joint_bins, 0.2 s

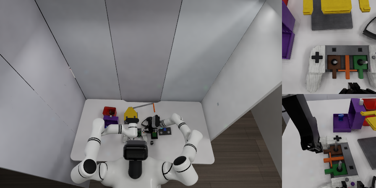R joints 43 94 -125 -45 -69 -61 90, 376 -84 86, 5 66 -75, 100 -9 -2, 25. L joints -75 -106 145 81 122 79 -267, 314 13 95, 19 -2 -98, -1 -100 1, 3. Camera -121 -16 1337, 57 -2 -82, -1 -100 1

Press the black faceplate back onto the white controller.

112 107 110 75 106 160 202 102 154 160 122 158 119 119 142 49
